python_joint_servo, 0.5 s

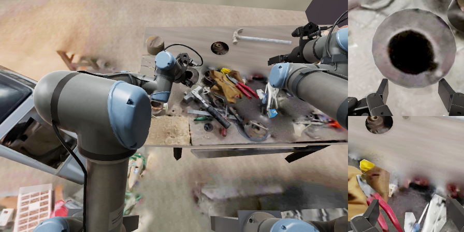R joints -93 -105 -109 -22 98 -11, 656 -457 204, 56 11 -82, 16 -99 -2, 88. L joints -105 -133 -93 -17 80 19, 696 -51 19, 38 -29 -88, -61 -79 -1, 66. Camera 74 -7 778, 48 1 -88, 1 -100 -1
right.servo_j([-1.623, -1.826, -1.908, -0.385, 1.714, -0.185])
right.gripper.move(0.088)
left.servo_j([-1.835, -2.320, -1.618, -0.303, 1.392, 0.333])
left.gripper.move(0.066)

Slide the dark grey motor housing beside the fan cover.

right.gripper.move(0.087)
left.servo_j([-1.900, -2.413, -1.449, -0.333, 1.575, -0.010])
